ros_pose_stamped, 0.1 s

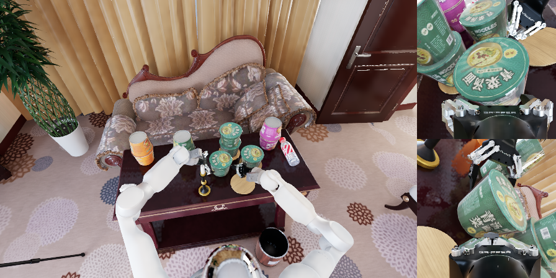R 685 -119 50, 68 56 -47, 64 -14 76, 0. L 700 -20 54, 26 -64 -72, -95 -4 -31, 97. Camera -86 43 1111, 69 -3 -72, -8 -100 -3
right_pose: {position: {x: 0.6847, y: -0.1190, z: 0.0502}, orientation: {x: 0.560, y: 0.649, z: 0.508, w: 0.086}}
right_gripper: {position: 0.0000}
left_pose: {position: {x: 0.7004, y: -0.0200, z: 0.0539}, orientation: {x: 0.629, y: -0.681, z: 0.351, w: 0.131}}
left_gripper: {position: 0.0966}

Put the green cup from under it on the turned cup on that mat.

right_pose: {position: {x: 0.6764, y: -0.1129, z: 0.0944}, orientation: {x: 0.542, y: 0.653, z: 0.523, w: 0.074}}
left_pose: {position: {x: 0.6902, y: -0.0481, z: 0.0969}, orientation: {x: 0.620, y: -0.688, z: 0.345, w: 0.151}}
left_gripper: {position: 0.0935}
